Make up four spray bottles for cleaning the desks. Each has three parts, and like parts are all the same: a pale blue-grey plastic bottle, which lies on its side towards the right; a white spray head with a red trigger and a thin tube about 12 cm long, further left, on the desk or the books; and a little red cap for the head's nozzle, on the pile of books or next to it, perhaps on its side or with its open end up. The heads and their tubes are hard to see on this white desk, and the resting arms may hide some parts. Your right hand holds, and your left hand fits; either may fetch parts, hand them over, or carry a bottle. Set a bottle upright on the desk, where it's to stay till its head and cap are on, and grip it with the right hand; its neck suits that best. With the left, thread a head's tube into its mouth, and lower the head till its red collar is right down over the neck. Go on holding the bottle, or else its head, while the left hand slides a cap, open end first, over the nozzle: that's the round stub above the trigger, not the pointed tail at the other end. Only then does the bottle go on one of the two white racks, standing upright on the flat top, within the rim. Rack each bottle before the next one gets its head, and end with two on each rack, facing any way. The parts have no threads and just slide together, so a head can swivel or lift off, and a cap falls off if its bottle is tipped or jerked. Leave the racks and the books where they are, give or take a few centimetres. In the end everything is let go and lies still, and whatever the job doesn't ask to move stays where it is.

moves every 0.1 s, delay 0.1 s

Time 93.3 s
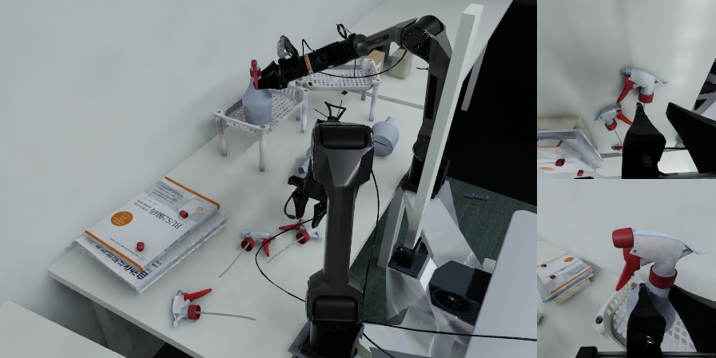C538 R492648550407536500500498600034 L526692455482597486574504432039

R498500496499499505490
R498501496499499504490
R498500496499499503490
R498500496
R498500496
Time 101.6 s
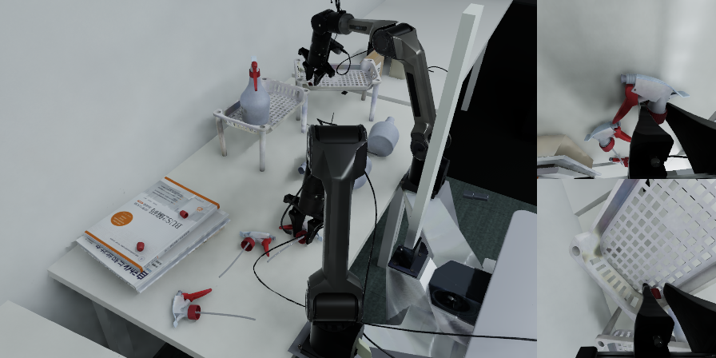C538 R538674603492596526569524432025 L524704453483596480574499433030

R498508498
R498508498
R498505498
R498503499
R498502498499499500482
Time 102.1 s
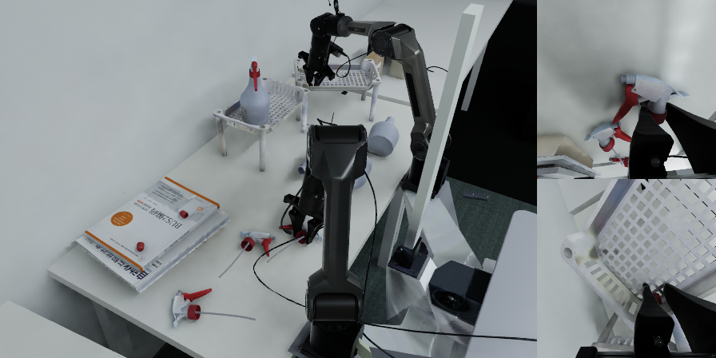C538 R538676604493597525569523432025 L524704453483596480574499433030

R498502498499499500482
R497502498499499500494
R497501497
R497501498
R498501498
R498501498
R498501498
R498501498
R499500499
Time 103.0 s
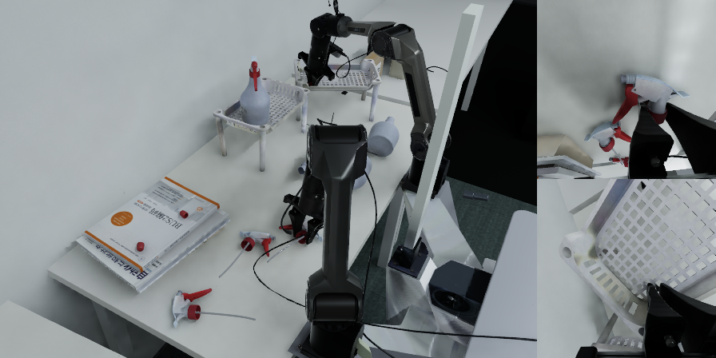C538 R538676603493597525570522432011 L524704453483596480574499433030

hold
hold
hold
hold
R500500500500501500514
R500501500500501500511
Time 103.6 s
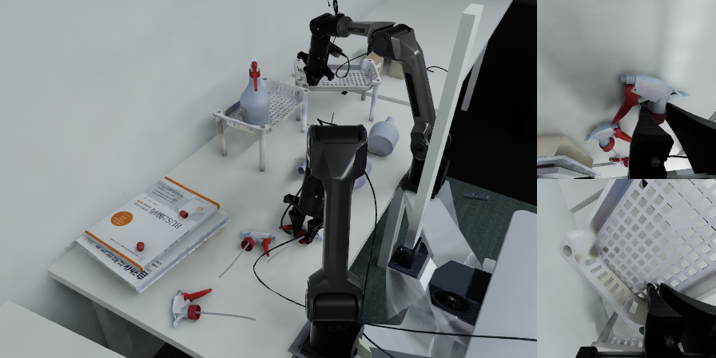C538 R537676603493597525570523432016 L524704453483596480574499433030

R501501500500501500505
R502501500
R501503499
R501504498
R500505498
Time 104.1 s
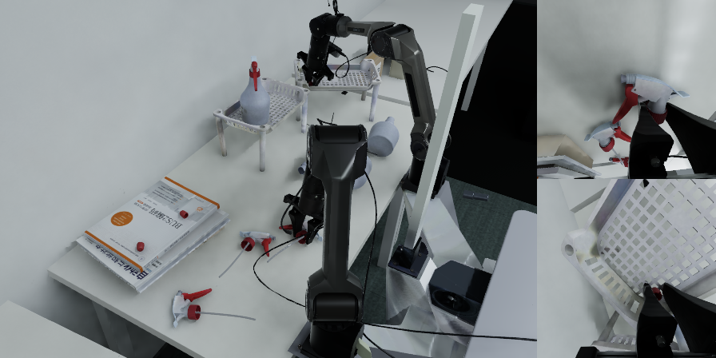C538 R537676603492597525570523432022 L524704453483596480574499433030

R501506497
R501506497
R501506497
R501506497499500499486
R501506497499500499486
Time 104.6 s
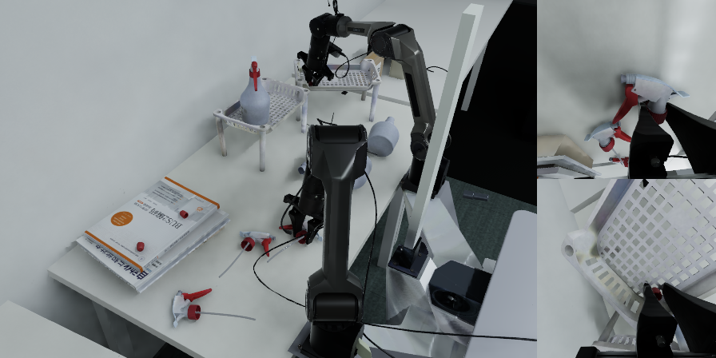C538 R537676603492597525569523432019 L524704453483596480574499433030

R500505498500499499492
R500505498500499499492
R500505498499499499492
R500505498
R500505499
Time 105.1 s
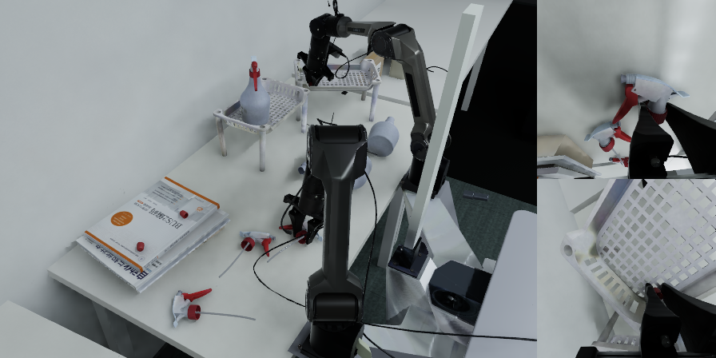C538 R537676603493596525569523432016 L524704453483596480574499433030

R500505499
R500505498
R500505498
R500505499
R500505498
R500505498
R501500499500500500490 L500493500502500500500
R501495500 L500485501
R502485501502500501490 L498470503507499501500
R502475503504500502490 L495455505512497502500
R502468503505500503490 L487452513521490504500
R501461503506500504490 L479457518527484506500
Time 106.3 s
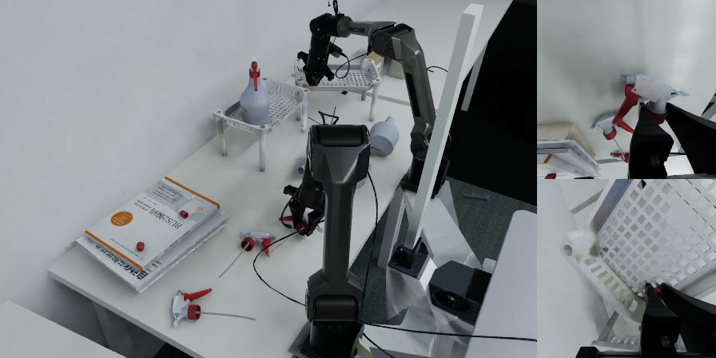C538 R538675603493596525569523432016 L523694455483598490576506436030

R499459496507502504490 L473462524533479506500
R497459488507504504490 L469463530537478506500
R495461476508506504490 L468461532540478504500
R495464468507507503490 L468458532541479503500
R491467457507507505490 L469453531542482501500
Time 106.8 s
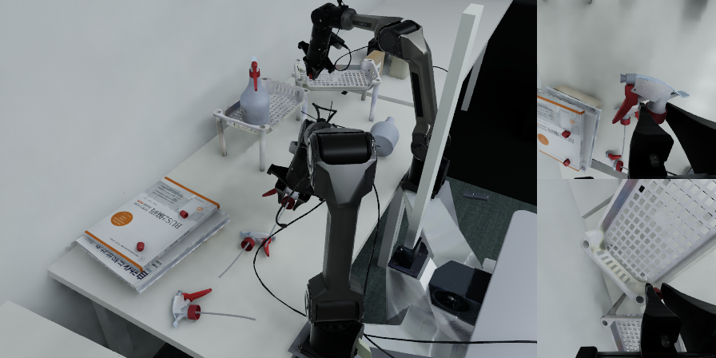C538 R536665596491595530566528430016 L513683463475594523589532467030

R488468450507506506490 L470449531544485500500
R485476440506501507490 L471442530546490499500
R481483434505496509490 L472437529547493499500
R479495431503486508490 L476428525547500497500
R477503429503479506490 L481421522547506496500
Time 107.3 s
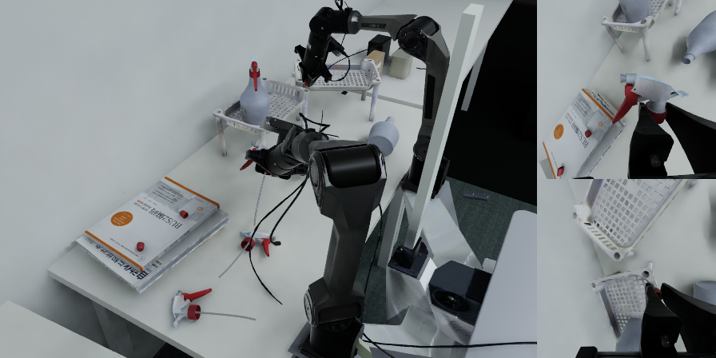C538 R531660570487593534564534431016 L499665475466567566592539508030

R477510431503470504490 L488413514544513492500
R477513432504465504490 L496410506541518487500
R478514437505460504490 L505415495533522482500
R478514440506458505490 L510418488528524478500
R478514443507457505490 L511436486519519481500
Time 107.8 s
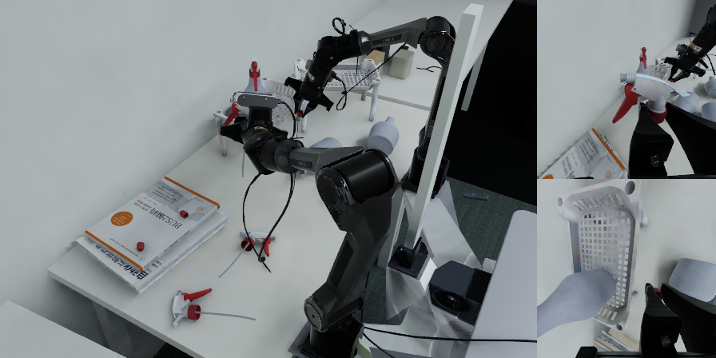C538 R524669540473593526588535466016 L491634479484525596598516512030

R479513445507457506490 L513453486512515486500
R480512447508457508490 L510473490507509493500
R481511448509457509490 L509482494504505498500
R482510450510458511490 L507488496503503500500
R482509451511458512490 L506489497502502501500
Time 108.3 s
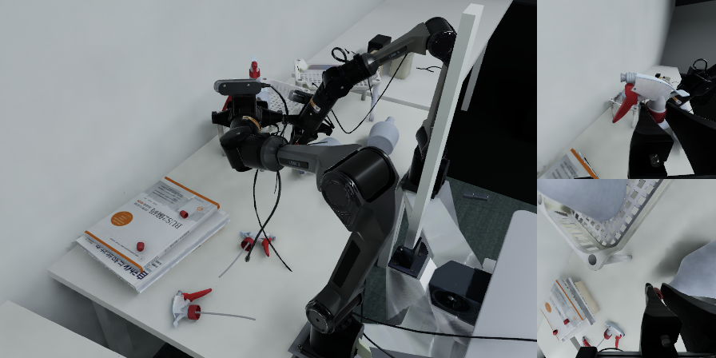C538 R519680516459590512589537526016 L493622476501513599600499499030

R484509451511458513490 L506489497502502502500
R485509452512458513490 L505489498502502502500
R487509452512459514490 L505490498
R488508452512460515490 L503494499
R489507451512460517490 L501497499
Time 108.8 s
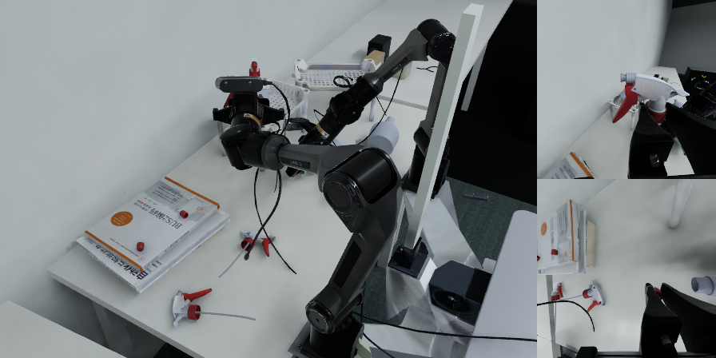C538 R516688495446584495553539575016 L494620476503512599600500497030

R490505451512460519490
R492503450512460521490
R495502449512461522490
R497500451511463523490
R498499453510466523490
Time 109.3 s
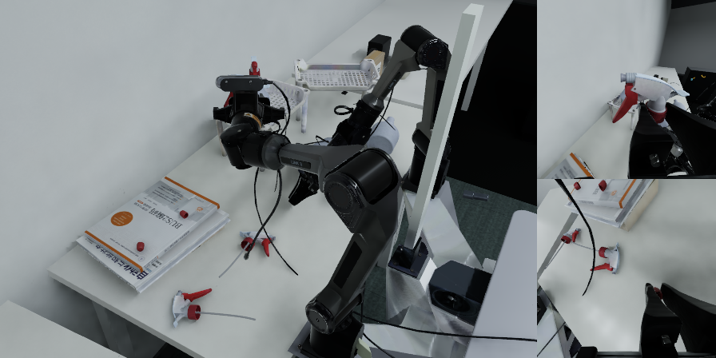C538 R517695475438574474496530595016 L494619476503511599600500497030

R498496457508470523490
R499495459507473522490
R500494463505476522490
R501493465505477521490
R501495469504480520490
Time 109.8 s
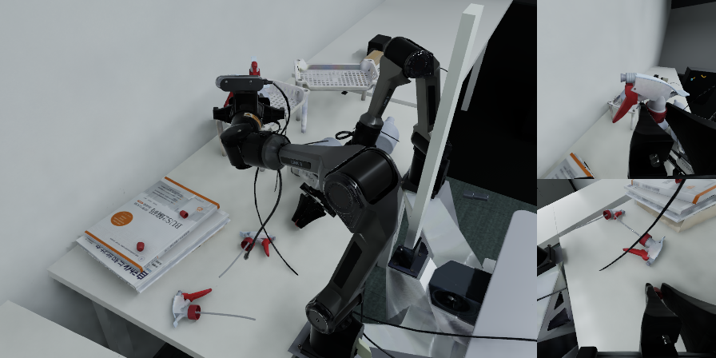C538 R520699459436562456453514587016 L494619476503511599600500497030

R501497472503482519490
R499502480501488514490
R497506487500493510490
R495505493499497507490
R493503496499499506490
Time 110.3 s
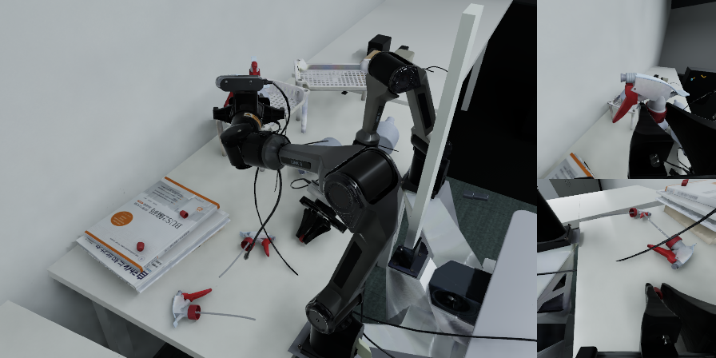C538 R523703451436554445436502577016 L494619476503511599600500497030

R494503498499500504490
R495503500
R496503501
R497503501
R497504501
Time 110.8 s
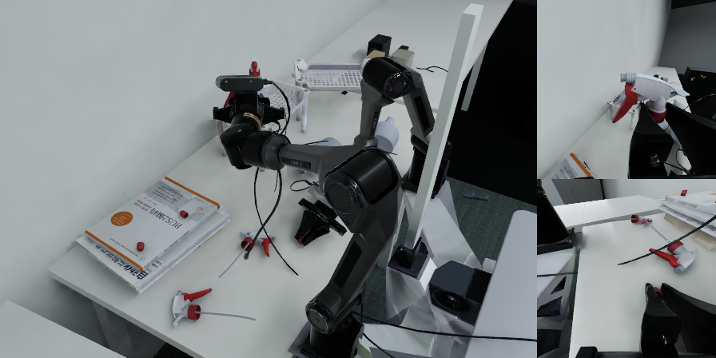C538 R522703450434550443435501576016 L494619476503511599600500497030

R497503501
R497503502
R498504502
R498503502
R499503501
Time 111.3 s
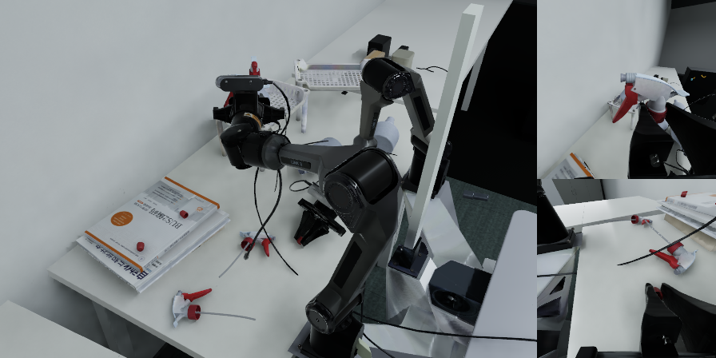C538 R521703449434549443435500576016 L494619476503511599600500497030

R500503501
R500503502
R500503502
R501503502
R501502501501500499514
R500501500501500499513
R500500500500500500509
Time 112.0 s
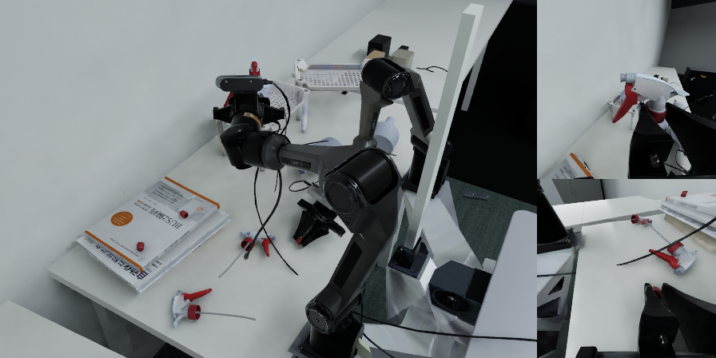C538 R522706450435553445435500576027 L494619476503511599600500497030

R497491498497500503500
R497491498497500503500
R497491497497500503500
R499482499497500503500
R500474501498500503500
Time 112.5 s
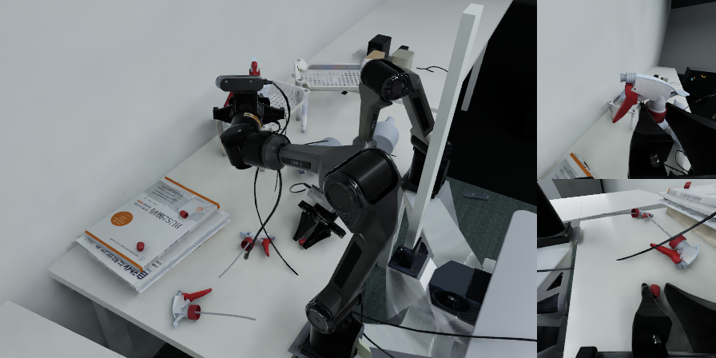C538 R522706450435553445435500576028 L494619476503511599600500497030

R504472510506501499536
R505472518513502496536
R511480529522502490521
R515486536527502486500
R520485541529501483500
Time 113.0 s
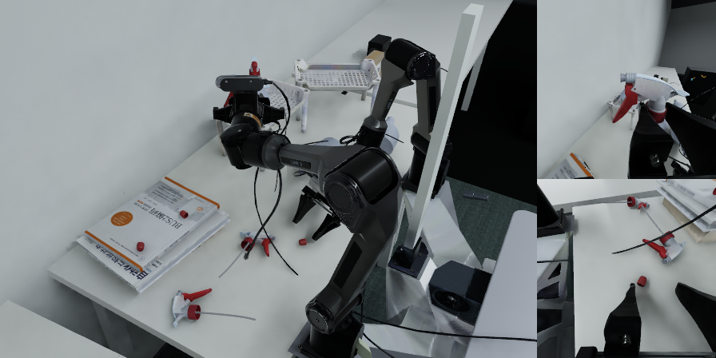C538 R527700460443572461436490576063 L494619476503511599600500497030

R523481542528501482500
R529474543527498480500
R535470544527495477500
R540466544526490476500
R542463547525487476500
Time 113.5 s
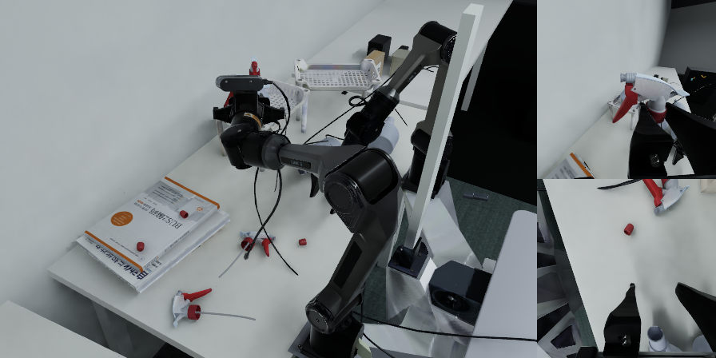C538 R541693478473596496428483567063 L494619476503511599600500497030

R538463547523483478500
R534464546522479479500
R521473533515484487500
R510480521509489494500
R500487510504495500500
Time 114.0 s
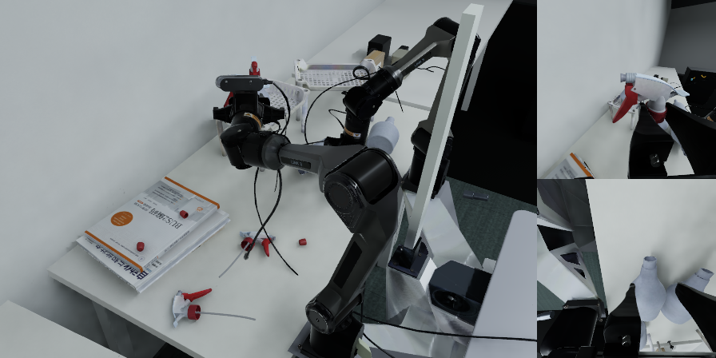C538 R554683493501598519411492546063 L494619476503511599600500497030

R494490504501498503500
R493492502500499504500
R493493501499499505500
R493493501499499505500
R493493501499499505500
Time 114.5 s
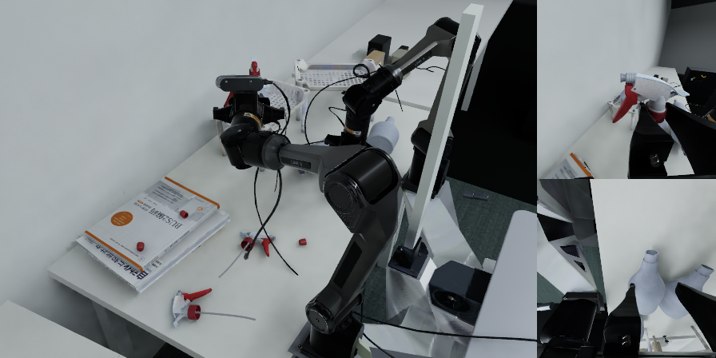C538 R555682494503598521410493543063 L494619476503511599600500497030

R493494501499500505500
R494496500499500504500
R496498499
R498499499
hold
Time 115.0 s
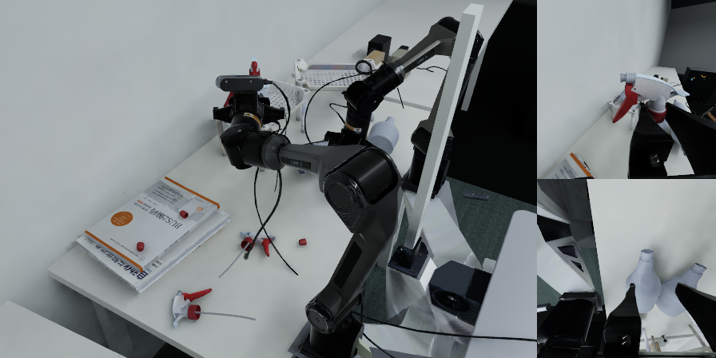C538 R554681495500598521410490543063 L494619476503511599600500497030

hold
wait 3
R500507500501500498500
R499513499501500496500
R499523499502500494500
R500528499502500492500
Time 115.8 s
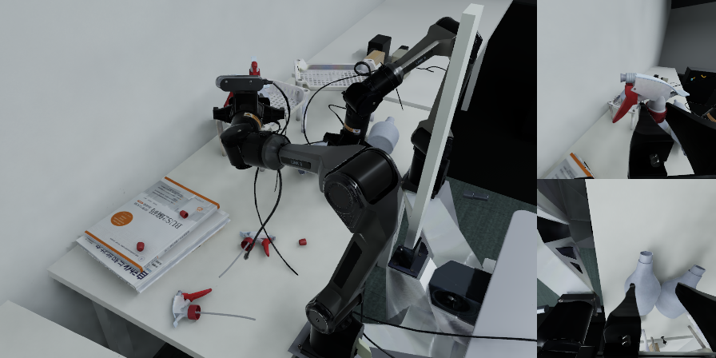C538 R553682494500598521410491543063 L494619476503511599600500497030

R501528499502501492500
R503522500501501493500
R504519501501501494500
R504517501501501495500
R505516501501501495500
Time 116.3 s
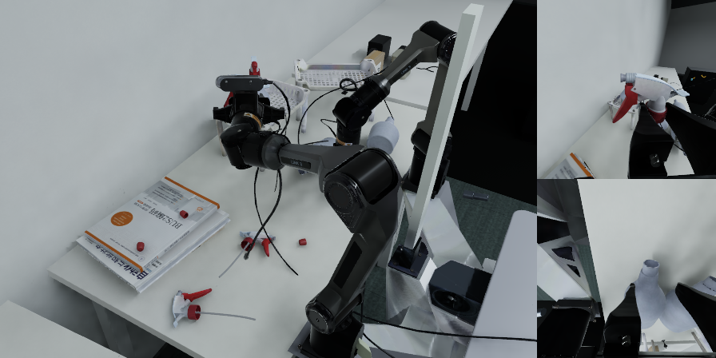C538 R552690494506597522409496542063 L494619476503511599600500497030

R506515501501501495500
R506515501501501495500
R506513502501501495500
R506512502501501495500
R506511502501501495500
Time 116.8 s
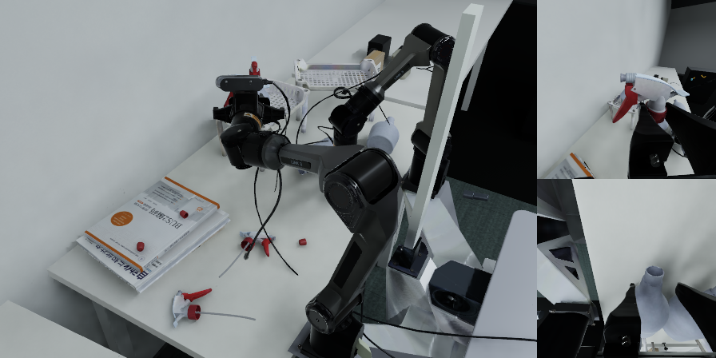C538 R551695493509597523409498542063 L494619476503511599600500497030

R506509501501501496500
R506507501501501497500
R505506501
R506505501
R506505501500501497460
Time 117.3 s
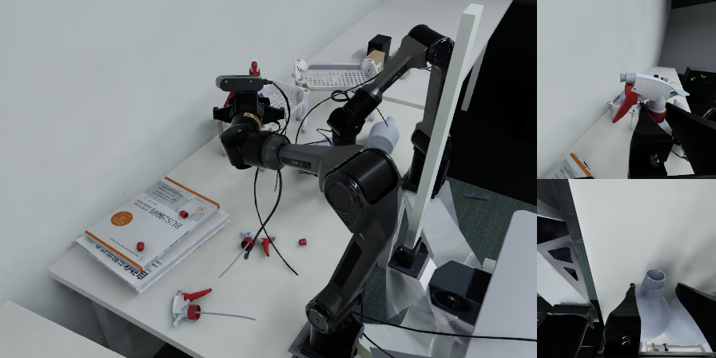C538 R551696493510597523409499542063 L494619476503511599600500497030

R506505501501501497460
R505504501500501497460
R504503501500501498467
R504503501500500498468
R504503501500501498468
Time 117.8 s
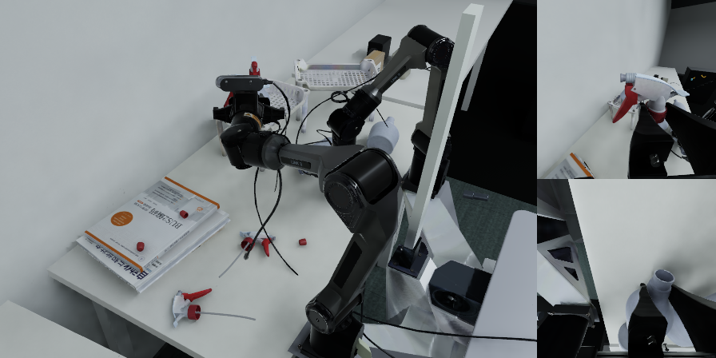C538 R551696494510597523409500543033 L494619476503511599600500497030

R503502501
R503502501
R503502501
R503502501
R503502501
R503502501
R503502501
R503502501
R503495501500501501490
R502488500500501502490
R497476499498505508490
R490465498497509515490
R477462495495518522490
R467465493493525526490
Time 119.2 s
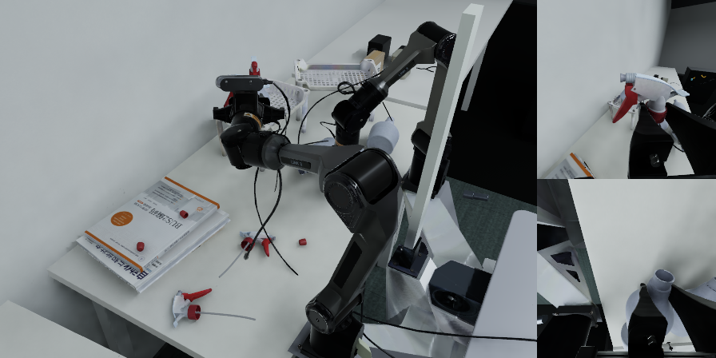C538 R551691494504598521413493549033 L494619476503511599600500497030

R457467491489528529490
R450467490487529532490
R446466490485527533490
R444465490483525534490
R446466491482521532490
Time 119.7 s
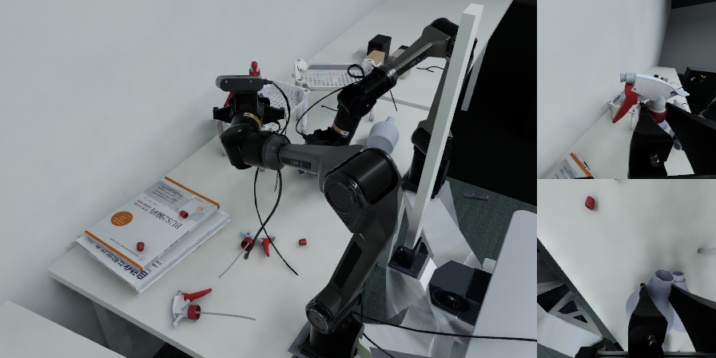C538 R536682490476596511445477580033 L494619476503511599600500497030

R449467492482517530490
R455470493484513527490
R460474494485510524490
R463477495487506522490
R464479495489502521490
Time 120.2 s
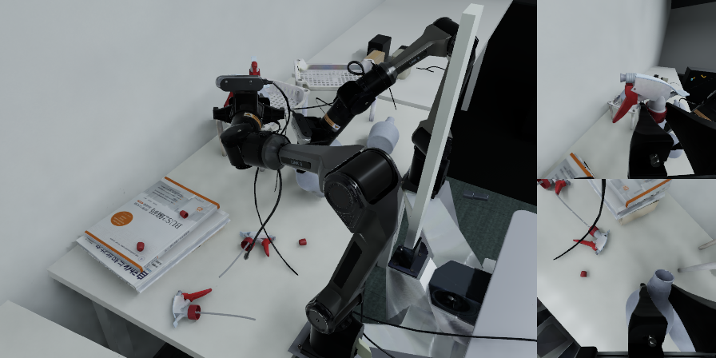C538 R519675488446584500473483595033 L494619476503511599600500497030

R465481495493496521490
R465483495496492521490
R466484493499485521490
R466484492501481521490
R467484490500475521490
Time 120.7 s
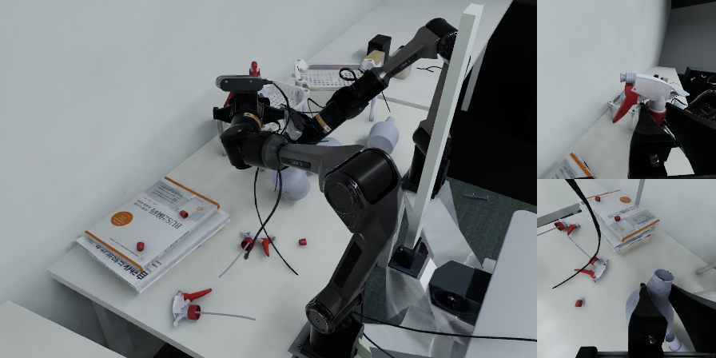C538 R506672487428568489471484594033 L494619476503511599600500497030

R468484488499470521490
R475486486493466519490
R480485485489465517490
R489485488485468512490
R495485491483471509490
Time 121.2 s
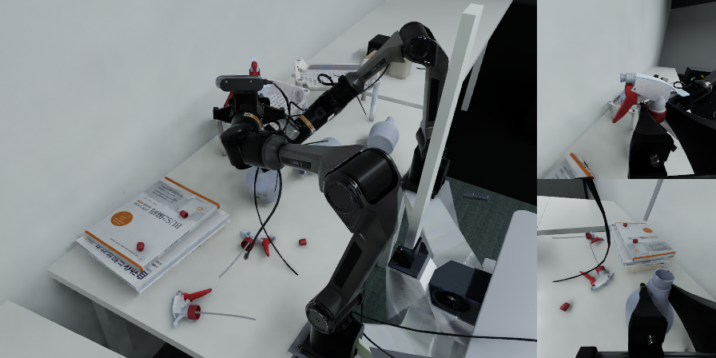C538 R495673485427548450437483576033 L494619476503511599600500497030

R500487495484476506490
R503489497485479504490
R504493498489484503490 L500502503
R504496499492487503490 L500504505
R502500499496492504490 L500508511
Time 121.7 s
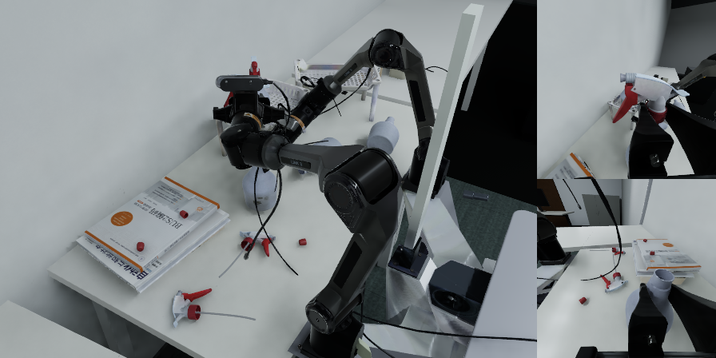C538 R496674485441535427421495561033 L494619476503511599600500497030

R500502499498495504490 L499513517
R499501499500497504490 L499518522
R498499499500498504490 L497519524
R497500499500499504490 L497519524
R497502499501499503490 L497518523
